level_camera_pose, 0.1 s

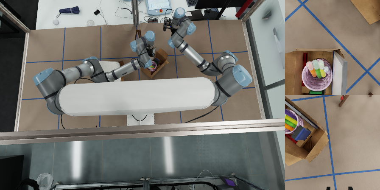R 253 1324 823, 0 100 0, 9 0 100, 31. L 41 1393 685, -2 100 -1, -74 -1 67, 6. Camera 1645, -1 98 22, 100 1 0
R563831456500600500509500600031 L510848421498600499426499567006

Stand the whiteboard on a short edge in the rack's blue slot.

R563831456500600500509500600050 L510848421498600499426499567022
